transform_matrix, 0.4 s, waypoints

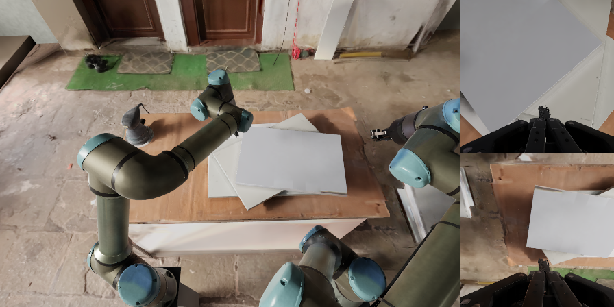R 373 -416 441, 49 -3 -87, 2 100 -2, 0. L 617 30 174, -9 -20 -98, -63 77 -10, 0. Camera -90 46 1075, 55 1 -83, -2 -100 -3
right matrix: -0.872 0.023 0.490 0.373 0.012 1.000 -0.026 -0.416 -0.490 -0.017 -0.872 0.441; gripper: 0.000
left matrix: -0.770 -0.631 -0.088 0.617 -0.608 0.769 -0.199 0.030 0.193 -0.100 -0.976 0.174; gripper: 0.000

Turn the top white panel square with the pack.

left matrix: -0.974 -0.185 -0.130 0.714 -0.149 0.958 -0.247 -0.029 0.171 -0.221 -0.960 0.146
